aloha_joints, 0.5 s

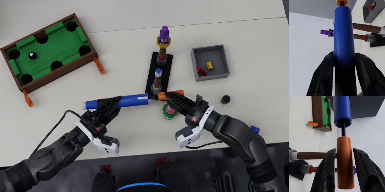R joints -4 -51 -2 -27 -20 -26 29, 272 -83 184, 61 78 -17, 22 5 98, 20. L joints -51 85 -75 -37 9 4 24, 274 45 175, 63 -77 -8, -20 -7 -98, 28. Camera 75 -3 946, 26 -3 -96, -10 -100 0
[-0.896, 1.476, -1.307, -0.654, 0.161, 0.061, 0.422, 0.34, -0.075, -0.898, -0.029, -0.479, -0.350, -0.446, 0.513, 0.24]

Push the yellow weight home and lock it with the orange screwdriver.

[-0.798, 1.343, -1.365, -0.560, 0.538, 0.253, 0.670, 0.00, -0.238, -1.039, 0.002, -0.576, 0.083, -0.007, 0.854, 0.00]
